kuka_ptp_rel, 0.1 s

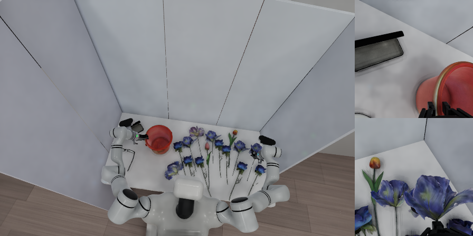R joints 25 78 -85 -59 -131 -77 192, 392 -500 120, 26 -11 -96, -40 -92 -1, 1. L joints -40 -98 67 60 134 85 -189, 473 271 157, 35 -31 -89, 16 -91 38, 21. Camera -92 32 1361, 53 2 -85, 5 -100 1

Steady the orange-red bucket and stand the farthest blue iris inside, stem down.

R: PTP_REL {A1 -0.11, A2 0.19, A3 -0.06, A4 -0.06, A5 -0.08, A6 0.04, A7 0.08}
R: GRIP(0.0)
L: GRIP(0.0)
